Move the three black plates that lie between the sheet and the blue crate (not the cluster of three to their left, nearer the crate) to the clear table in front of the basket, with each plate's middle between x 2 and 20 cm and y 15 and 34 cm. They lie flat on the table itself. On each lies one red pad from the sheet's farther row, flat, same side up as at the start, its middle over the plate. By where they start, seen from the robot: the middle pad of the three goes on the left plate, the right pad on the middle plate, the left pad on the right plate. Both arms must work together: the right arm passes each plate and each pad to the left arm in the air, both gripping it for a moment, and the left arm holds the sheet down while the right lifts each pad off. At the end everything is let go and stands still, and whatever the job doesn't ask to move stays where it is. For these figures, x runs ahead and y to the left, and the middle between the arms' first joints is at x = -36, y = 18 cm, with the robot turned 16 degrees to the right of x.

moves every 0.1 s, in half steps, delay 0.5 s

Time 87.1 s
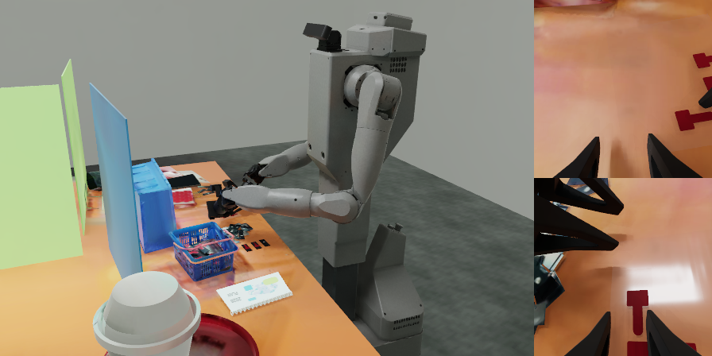C520 R459717732445563445446524581027e573673830 L444715721463566566590508543037e570677659

L490498505
L492496499
L494496498
L494496498
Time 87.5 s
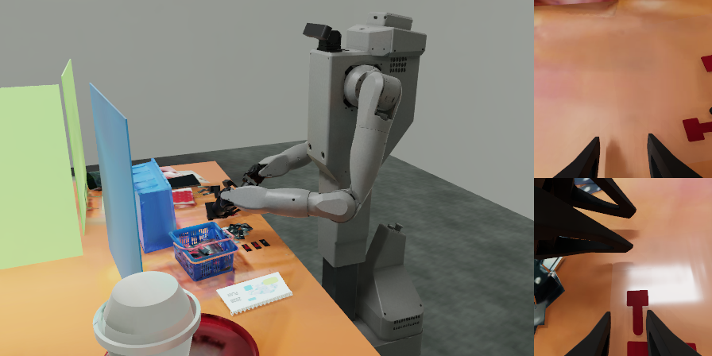C520 R459717732445563445446524581027e573673830 L442716723462566565590509543037e568677661

L496496499
L496496499
L498498499
hold
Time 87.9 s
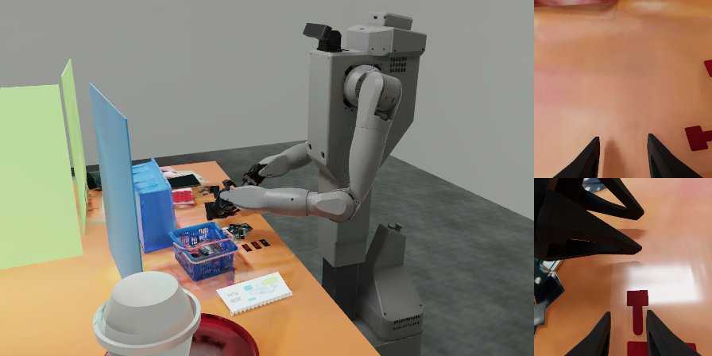C520 R459717732445563445446524581027e573673830 L442717724462566565590509543037e567677662

hold
R498506499 L503512499
R497510501 L506522496
R498510499 L508528495
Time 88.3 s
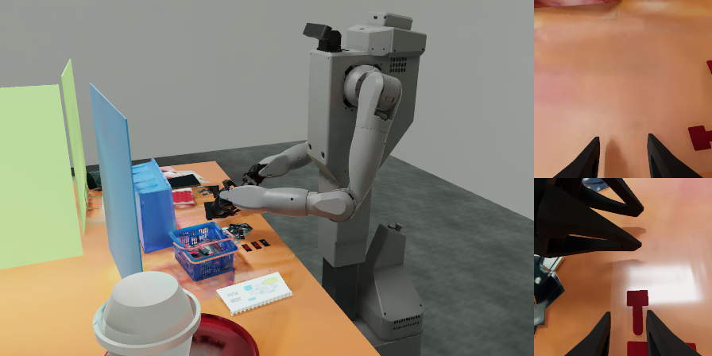C520 R459717732445563445446524581027e573673830 L441716724462566565590509543037e567677662

R498508499 L508524495
R497510501 L506520494
R498506499 L506514496
R498510499 L505510498
R498514499 L505510498
R501518498 L505510498
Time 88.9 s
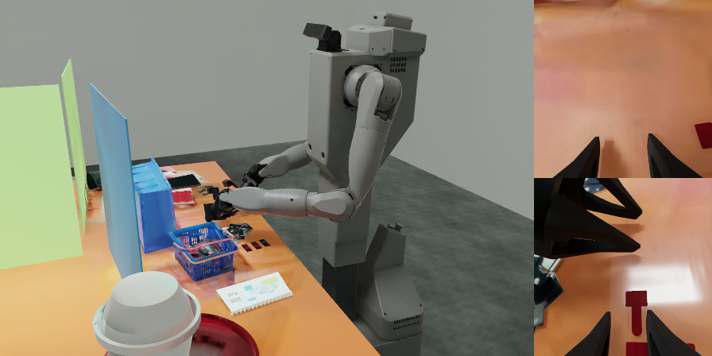C520 R459718732444562445447524581027e573673830 L441719723461566565590510543037e567677662

R500516500 L507510498
R502514501502498501480 L507508498
R504514501503498499480 L507508498
R506514500501498496491 L504506499
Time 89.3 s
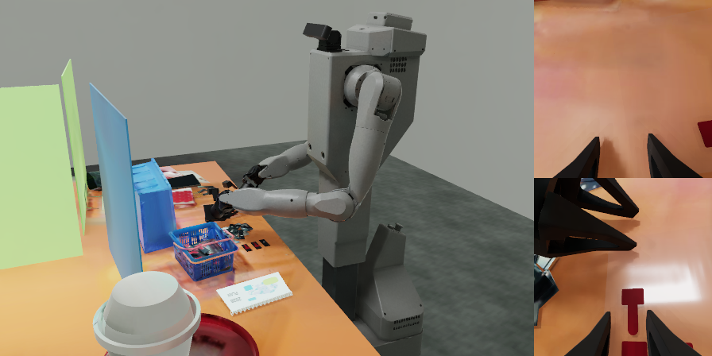C520 R458719732444561445447525581027e573673830 L440719723461565565590511543037e567677662

R507512498 L504506501
R508510496 L504504501
R505510498 L504504501
R505508498 L504504501
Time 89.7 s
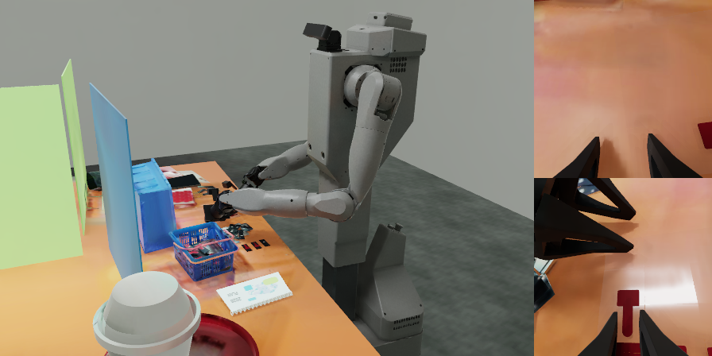C520 R457719733443560445446523581007e573673830 L440719722460565565589511544037e567677662

R505508498 L504502501
R506510500 L504502501
R506508500
R504508499
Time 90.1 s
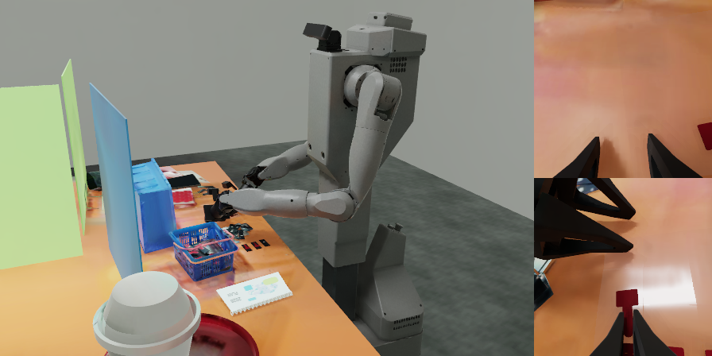C520 R457720733443561445446524581007e573673829 L440719722460565565589511544037e567677662

R505508498
R505508498
R504508499
R503498497
R501490496
R501484496
R499480497
R496476501
R497472501
R496472499499490504500 L490492503
R493478502499480504500 L483484505
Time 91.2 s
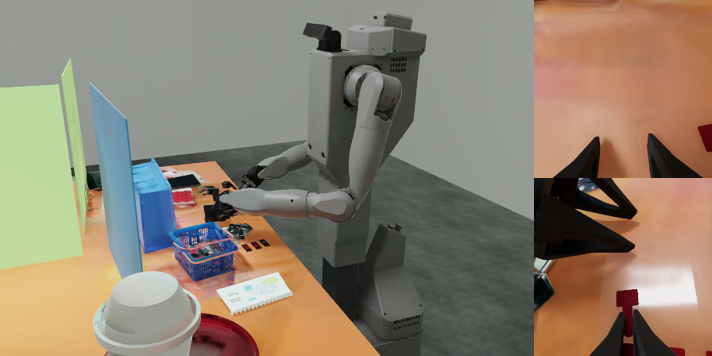C520 R458719732445562445446524581007e573673829 L440719722460565565589511544037e567677662

R488478509501470503500 L484474503
R483474511501466503500 L485464499
R476468515501464504500 L486460497501504504500
R472468519502464505500 L482460496502506507500
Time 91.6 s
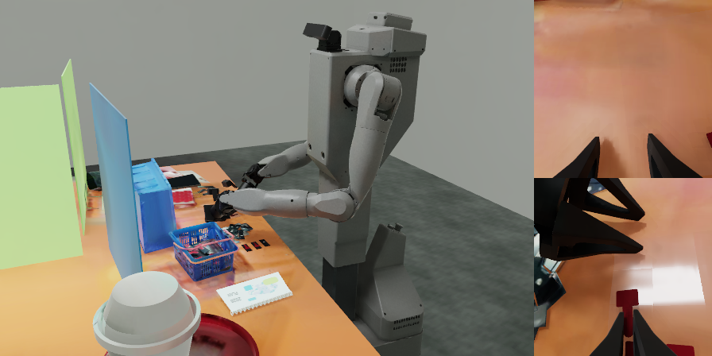C520 R459716731447562443444525579007e570672832 L440719722460565565589511544037e567677662

R469474521502462505500 L487456495508514507500
R464476523502462507500 L491448495512522509500
R459480525502464507500 L494442498516524510500
R458482527502464507500 L501450498514524509500
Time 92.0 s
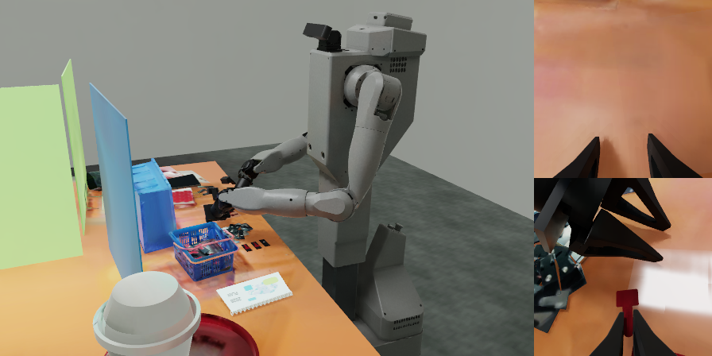C520 R459712732465562429425526560007e557666842 L442718724465567566591507542037e566677662

R459484525502464507500 L507464511514526507500
R459486524500466506500 L502472518514524507500
R465486515500480506500 L491476512510514508500
R470488512501484504500 L487482512506508506500
